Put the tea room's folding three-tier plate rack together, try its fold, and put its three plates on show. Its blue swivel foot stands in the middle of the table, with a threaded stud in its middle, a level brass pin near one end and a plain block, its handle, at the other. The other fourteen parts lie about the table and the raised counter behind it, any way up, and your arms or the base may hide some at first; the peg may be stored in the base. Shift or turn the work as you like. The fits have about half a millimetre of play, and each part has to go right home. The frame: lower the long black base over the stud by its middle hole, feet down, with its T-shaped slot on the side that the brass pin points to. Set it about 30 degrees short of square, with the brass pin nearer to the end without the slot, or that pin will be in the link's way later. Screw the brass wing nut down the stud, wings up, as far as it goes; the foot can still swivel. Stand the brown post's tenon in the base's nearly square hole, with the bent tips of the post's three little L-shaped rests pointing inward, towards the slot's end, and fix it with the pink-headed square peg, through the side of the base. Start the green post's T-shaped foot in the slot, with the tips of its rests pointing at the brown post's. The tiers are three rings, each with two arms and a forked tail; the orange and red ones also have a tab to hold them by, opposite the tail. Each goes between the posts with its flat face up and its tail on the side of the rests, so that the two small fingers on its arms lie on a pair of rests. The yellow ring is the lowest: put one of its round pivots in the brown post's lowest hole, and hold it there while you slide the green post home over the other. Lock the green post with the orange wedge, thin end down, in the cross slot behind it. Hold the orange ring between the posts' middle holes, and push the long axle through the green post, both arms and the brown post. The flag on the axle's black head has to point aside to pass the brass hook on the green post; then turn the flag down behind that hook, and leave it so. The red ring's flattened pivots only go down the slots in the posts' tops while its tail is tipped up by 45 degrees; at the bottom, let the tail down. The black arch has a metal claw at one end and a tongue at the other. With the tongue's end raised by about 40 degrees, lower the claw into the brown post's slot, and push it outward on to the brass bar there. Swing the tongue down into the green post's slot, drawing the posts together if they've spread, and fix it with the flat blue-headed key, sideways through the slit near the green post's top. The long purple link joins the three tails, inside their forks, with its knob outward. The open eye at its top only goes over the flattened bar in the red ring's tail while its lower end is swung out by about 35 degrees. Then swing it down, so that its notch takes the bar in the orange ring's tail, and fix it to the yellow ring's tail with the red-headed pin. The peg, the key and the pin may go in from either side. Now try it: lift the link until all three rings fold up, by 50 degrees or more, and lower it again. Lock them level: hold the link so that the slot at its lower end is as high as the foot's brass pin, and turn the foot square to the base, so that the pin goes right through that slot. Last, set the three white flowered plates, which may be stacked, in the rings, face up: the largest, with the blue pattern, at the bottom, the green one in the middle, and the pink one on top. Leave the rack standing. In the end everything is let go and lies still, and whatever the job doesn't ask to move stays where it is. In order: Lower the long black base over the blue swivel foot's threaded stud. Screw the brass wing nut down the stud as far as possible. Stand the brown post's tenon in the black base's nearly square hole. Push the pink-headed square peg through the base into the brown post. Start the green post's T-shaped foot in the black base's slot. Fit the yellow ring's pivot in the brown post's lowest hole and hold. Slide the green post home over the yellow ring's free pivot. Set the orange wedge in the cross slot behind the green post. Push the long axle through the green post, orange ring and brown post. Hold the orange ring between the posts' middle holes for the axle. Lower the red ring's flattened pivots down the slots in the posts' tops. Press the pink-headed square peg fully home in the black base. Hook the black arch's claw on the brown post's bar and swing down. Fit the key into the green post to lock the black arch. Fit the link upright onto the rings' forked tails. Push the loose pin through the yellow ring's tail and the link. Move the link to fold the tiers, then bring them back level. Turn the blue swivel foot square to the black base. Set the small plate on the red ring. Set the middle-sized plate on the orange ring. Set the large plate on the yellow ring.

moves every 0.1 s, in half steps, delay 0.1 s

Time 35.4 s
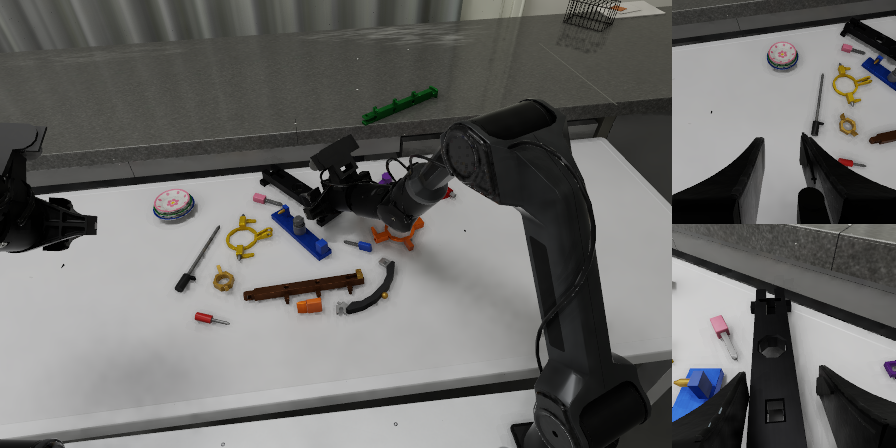C544 R486639416438546563572501570047 L419594349498573569600505497027

R500532488493498493500
R502530488493498493500
R503528490493498493500
R503528490493500493500
R503528490493498493500
R503528490495498493500
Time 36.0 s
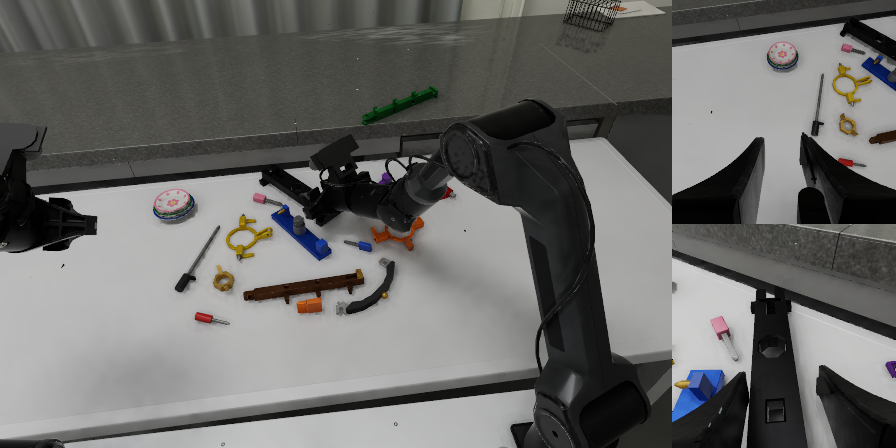C544 R486639416438546563572501570047 L419594349498573569600505497027

R503528490495500493500
R503528490495498493500
R502528488495498493500
R502528488495498493500
R503528490495498493500
R503528490495498493460
R502528488495498493460
R511528493493500493469
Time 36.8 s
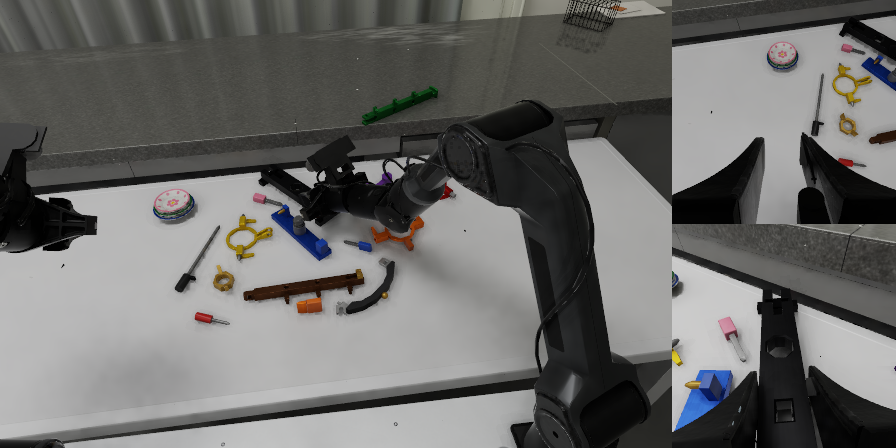C544 R484639415437546562571501571022 L419594349498573569600505497027

R513526492493502493489
R509524489493500493500
R511524489493500493500
R509526489493500493500
R511526489493500493500
R511524489493500493500
R509526489493500493500
R509526489493500493500
R511526489493500493500
R511526489493500493500
R511526489493500493500
R509526489493500493500
R511526489493500493500
R511524489493500493500
R509524489493500493500
R511526489493500493500
R511526489493500493500
R509526489493500493540
R511526489493500493540
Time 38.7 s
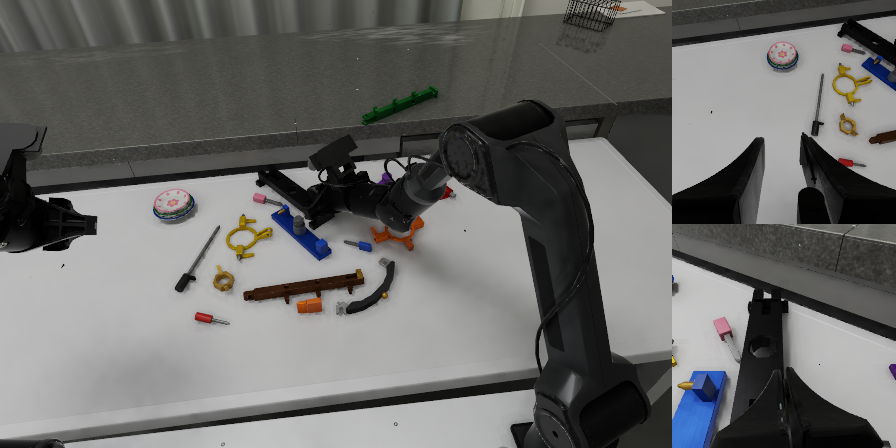C544 R485639416437546563571501570006 L419594349498573569600505497027

R511526489493500493534
R509524489493500493514
R507524489495500493500
R507522489495500493500
R507522489495498493500
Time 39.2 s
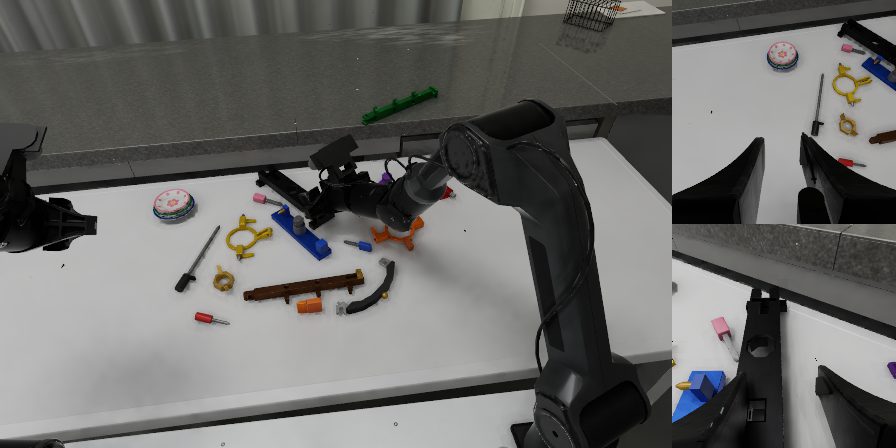C544 R485639416438546563572502570046 L419594349498573569600505497027

R507522489495498493500
R507522489495500493500
R507522489495500493500
R516516482497498492500
R527508474497498492500
R541496458497500492500
R550482451497500492500
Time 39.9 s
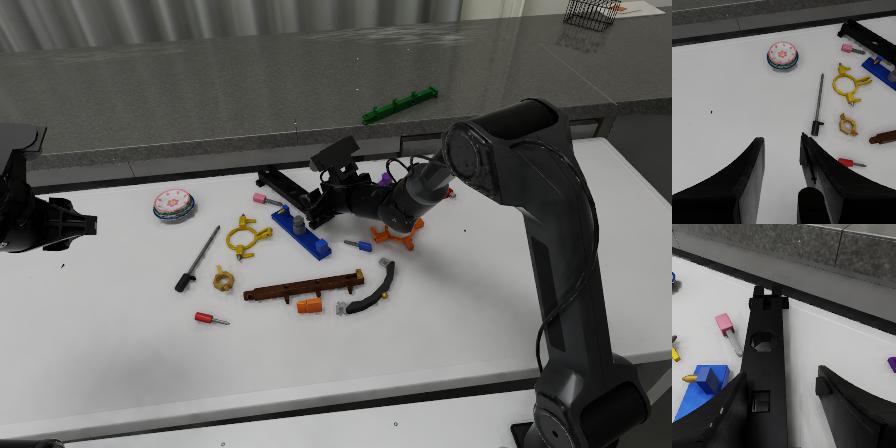C544 R486639413438548562571502570046 L419594349498573569600505497027

R536482469499500494500
R518482496
R504482512
R502482514
R502480514
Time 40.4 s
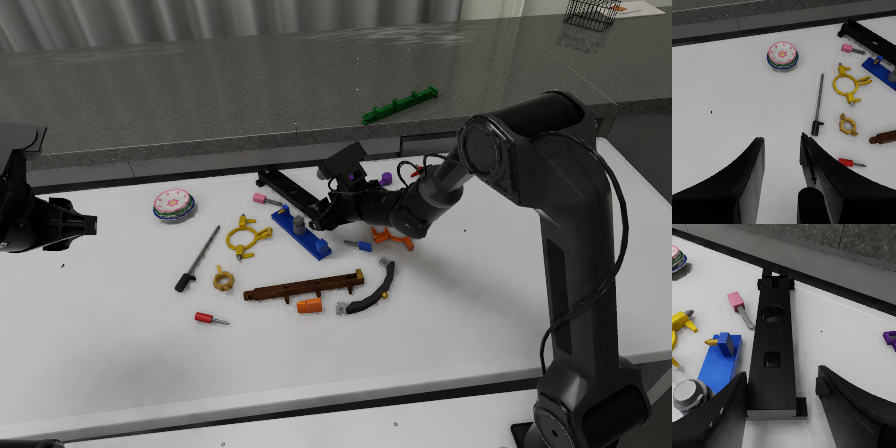C544 R490639407439552560570501571046 L419594349498573569600505497027

R504482514
R504482514
R504482514
R506482513
R504482512
R501484510
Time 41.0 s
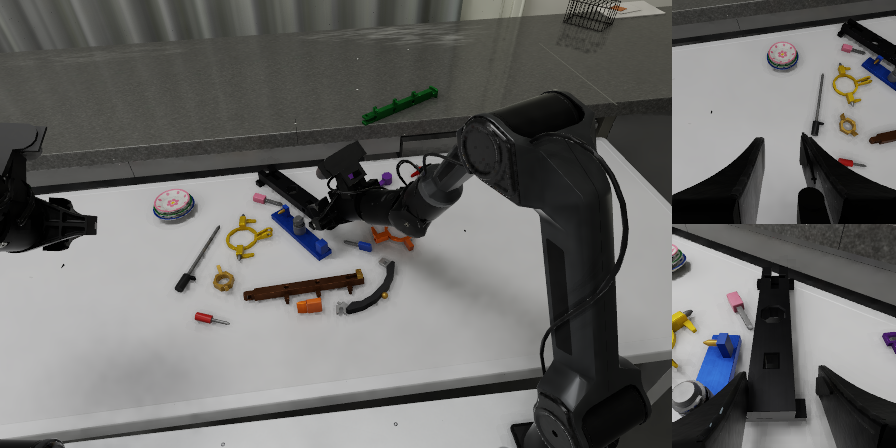C544 R490639408439552560570501571046 L419594349498573569600505497027

R501484510
R501486508
R501486506
R501486506
R501488506
R499488504
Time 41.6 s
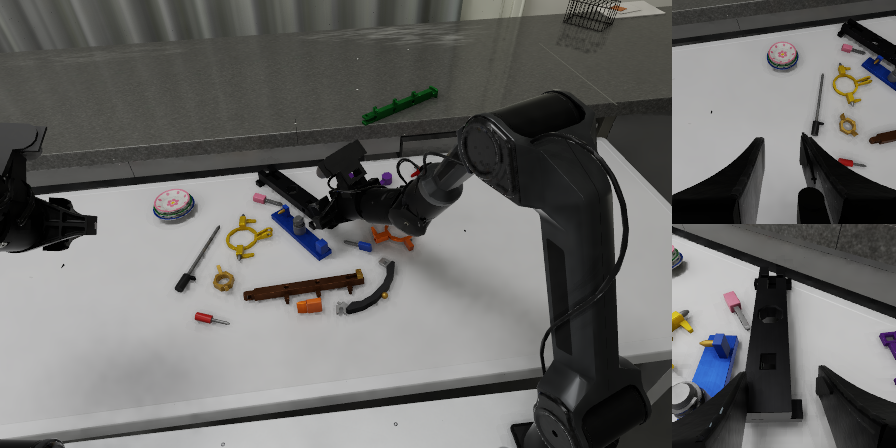C544 R491639408440553560571500571046 L419594349498573569600505497027

R496488502
R496490502
R496490501
R496490501
R496492501
R496492501
R496492501
R496492501
R498494500
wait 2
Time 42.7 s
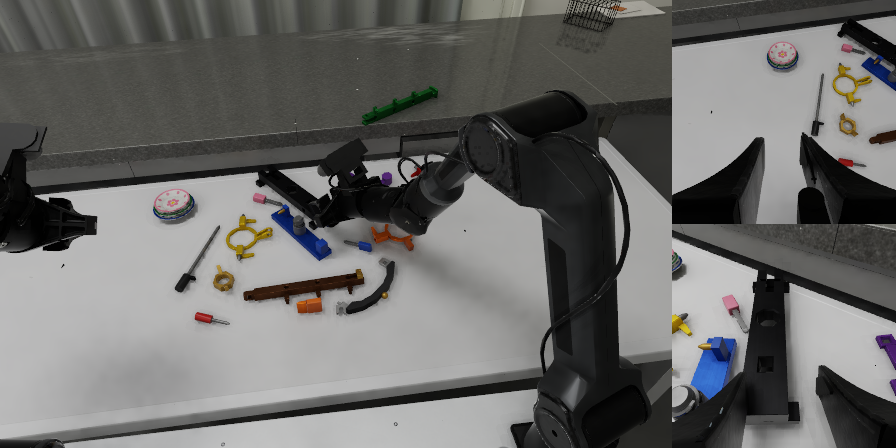C544 R491638409439552561571500571046 L419594349498573569600505497027

hold
hold
R479480491491506493500
R459462481484514486500
R451456498481520480500
R454462520481522478500
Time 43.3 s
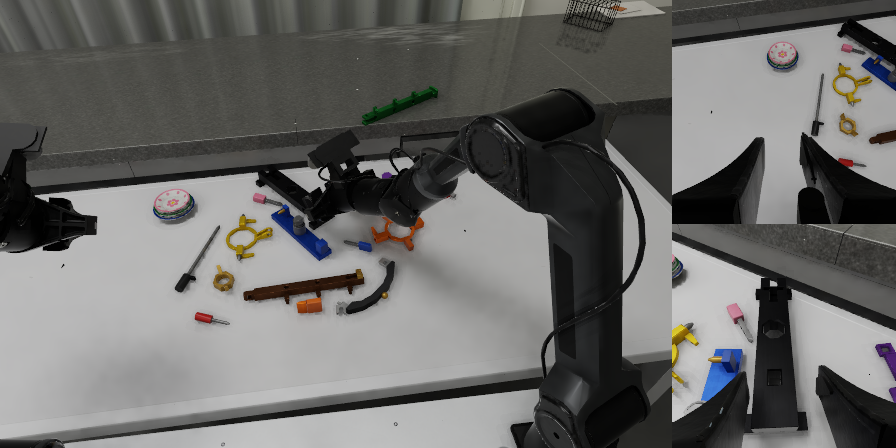C544 R485632408445557562574499567046 L419594349498573569600505497027

R470484546483518478500
R479502559483514480500
R491520541486508484500
R486532532486500488500
R481530527487494490500
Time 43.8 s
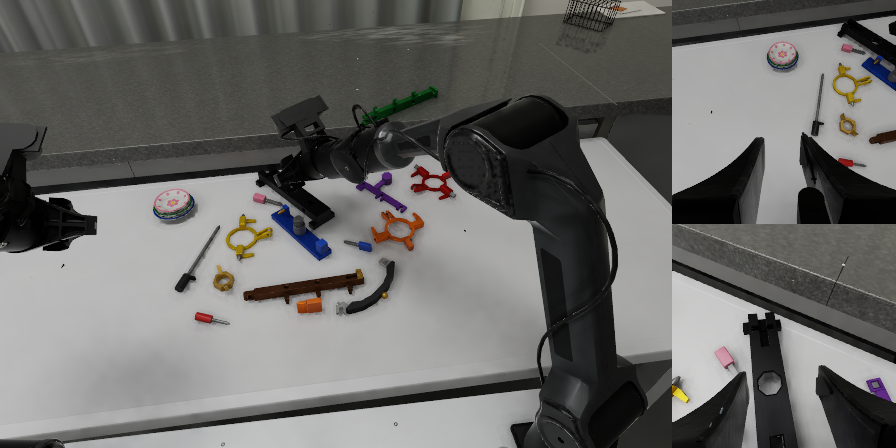C544 R480628419458565563581495559046 L419594349498573569600505497027

R475524527487490494500
R480518515489490495500
R489524509492492497500
R493528505494494497500
R492530501494494497500
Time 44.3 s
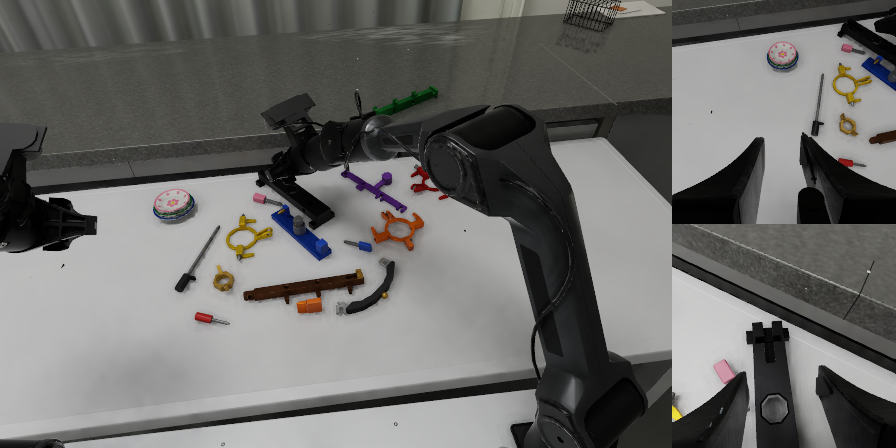C544 R475630424455568558577497563046 L419594349498573569600505497027

R492528499494494497500
R492524499494494497500
R492522499494494499500
R492522499492494499500
R496520497494496499500
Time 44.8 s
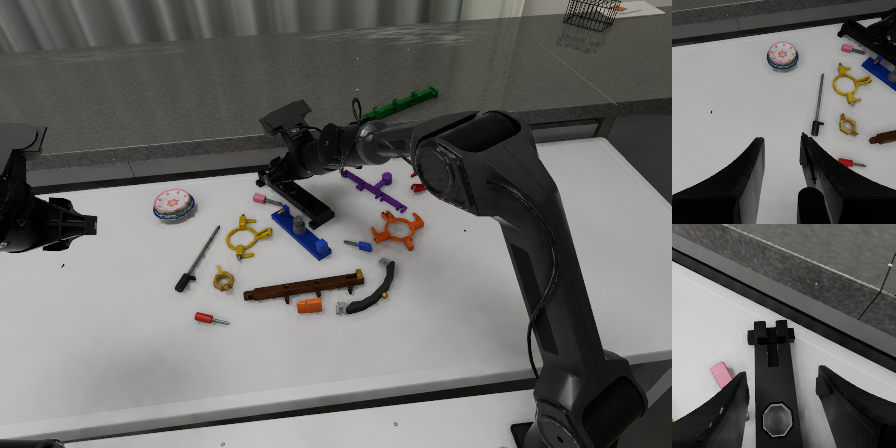C544 R473634425453568557576497565046 L419594349498573569600505497027

R497514494494496499500
R499510492494496499500
R499506492494496499500
R499506492494496499500
R501508492494498497500
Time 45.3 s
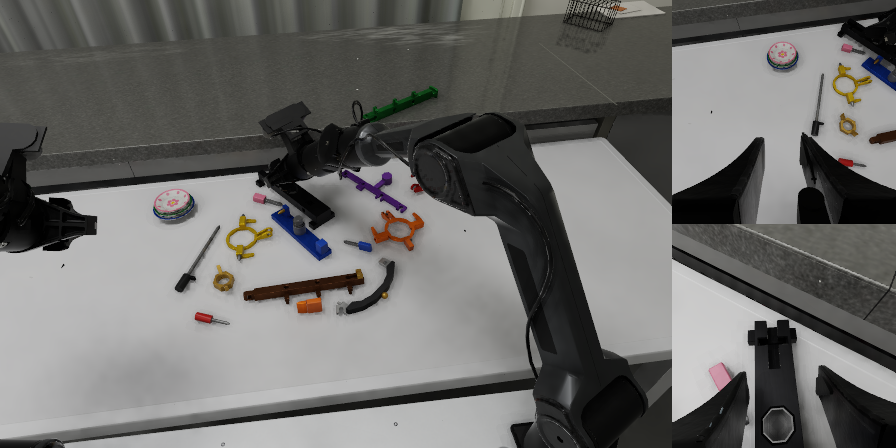C544 R473635425453568556575498566046 L419594349498573569600505497027

R501508492496498499500
R499506494
R499504496
R501504496
R502504498
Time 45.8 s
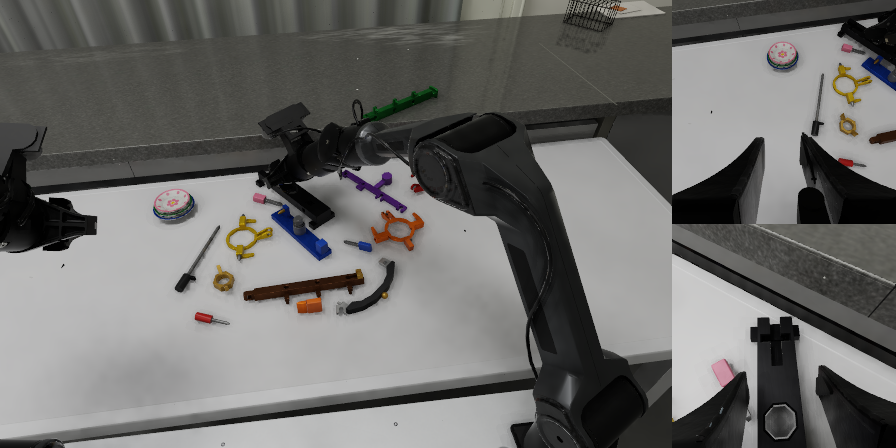C544 R472635425453569555575498567046 L419594349498573569600505497027

R502504498
hold
hold
hold
hold
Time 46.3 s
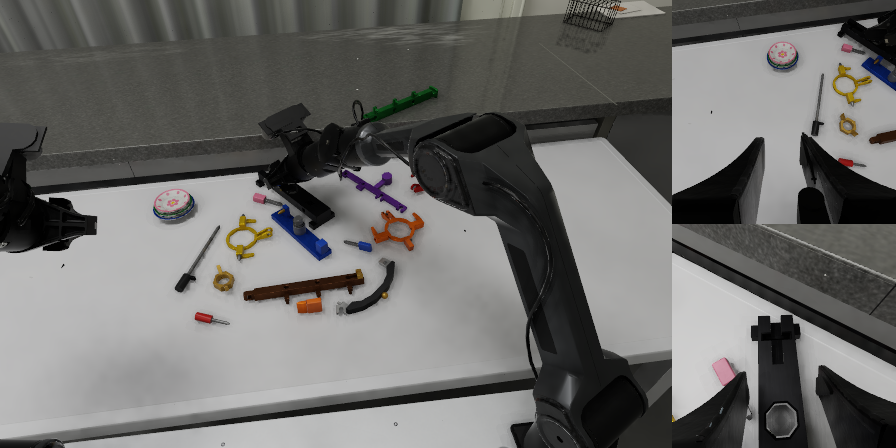C544 R472636425453569554575499566046 L419594349498573569600505497027

hold
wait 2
R511488476489496493500
R522480451480492488500
R535476441476494485500
R539474446480496484500
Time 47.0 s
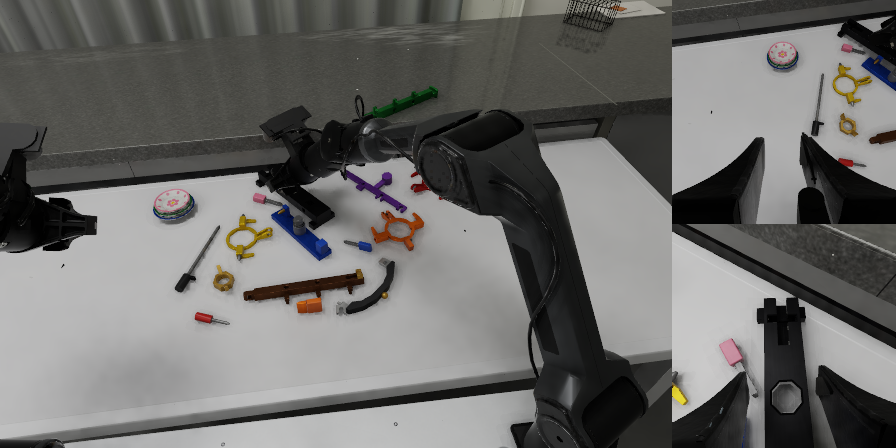C544 R475636420455575548573501568046 L419594349498573569600505497027

R537480457484500486500
R529490472489502489500
R525502477491502491500
R524506481493502491500
R522508483493502491500
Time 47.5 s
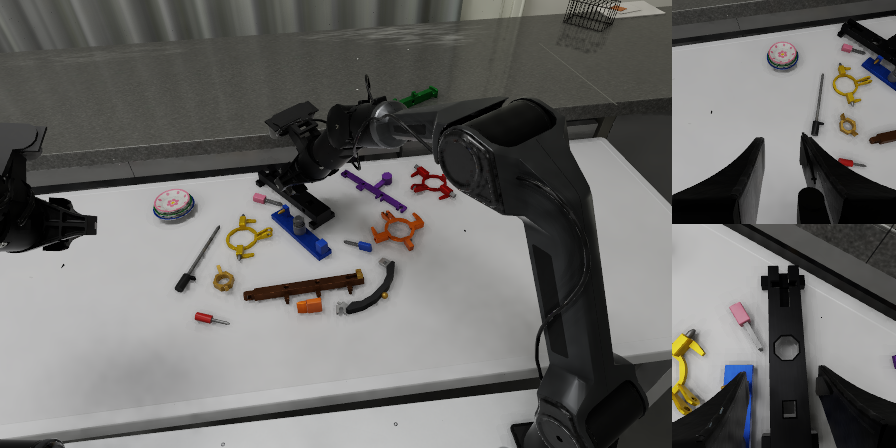C544 R481632412461583540573501568046 L419594349498573569600505497027

R520508485493502493500
R519506488495502493500
R518506486495502493500
R518508486495502493500
R519508488495502493500
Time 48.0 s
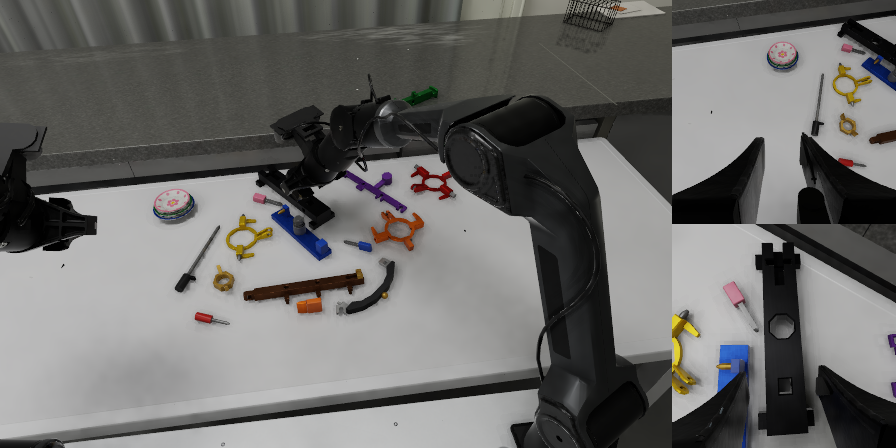C544 R484633410465586538574500567046 L419594349498573569600505497027

R513506490495502495500
R507504493
R505504495
R506504497
R504502498
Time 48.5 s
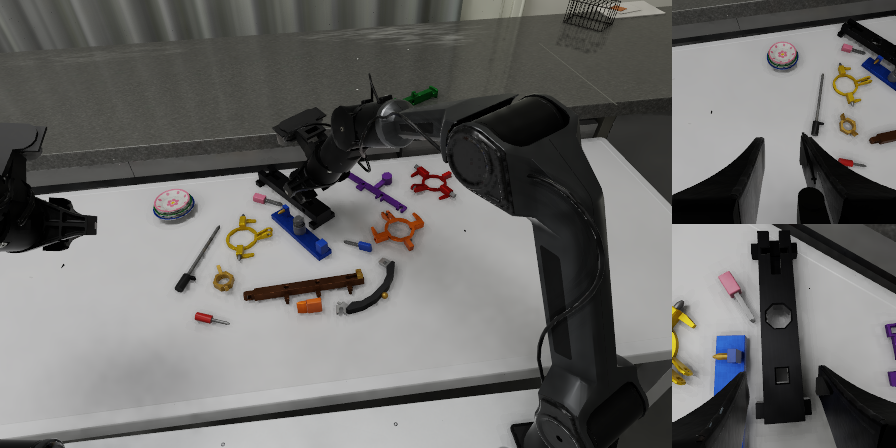C544 R485634409466587537575501567046 L419594349498573569600505497027

R504502498
R504502498
hold
hold
hold
hold
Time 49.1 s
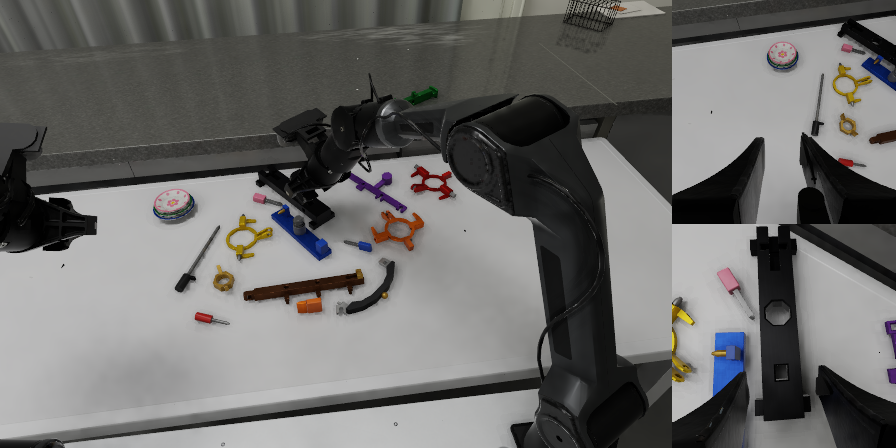C544 R486634409467587536575500567046 L419594349498573569600505497027

R495514505
R489524509
R485530512502498502500
R484532514
R484526514
R483522512
R481518512
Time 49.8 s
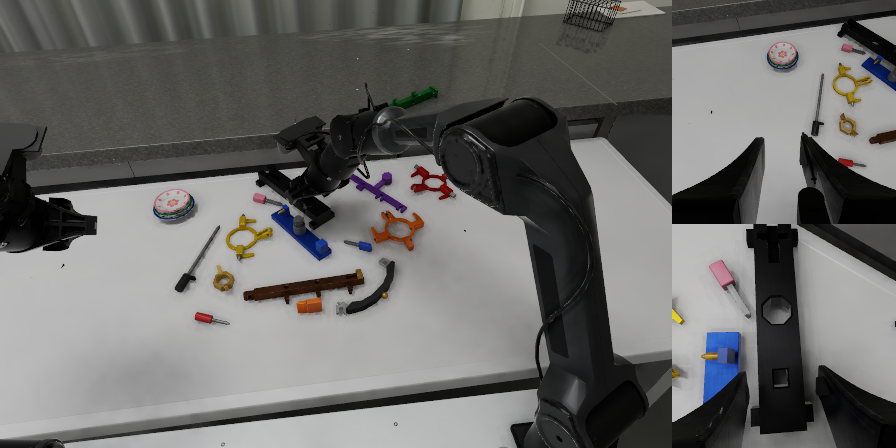C544 R485639410468587536575500567046 L419594349498573569600505497027

R482518514
R480516515
R481512512
R485508508
R487504506
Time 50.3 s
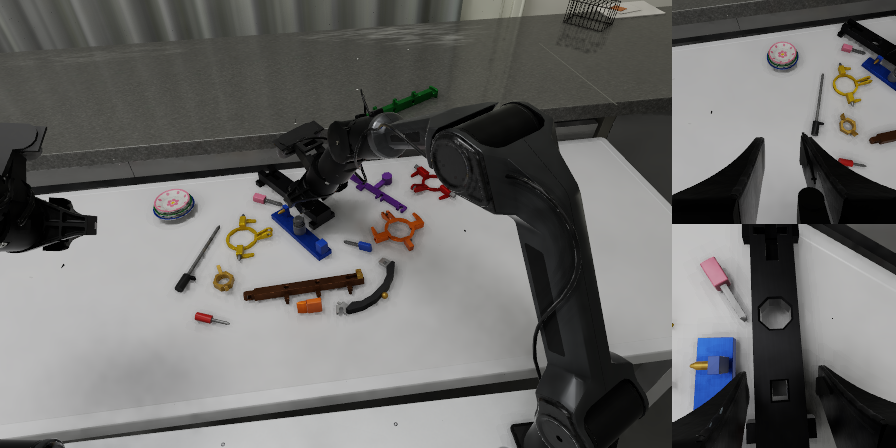C544 R485642411468588536575500567046 L419594349498573569600505497027

R487502506
R487502506
R487502506
R490502503
R494500503
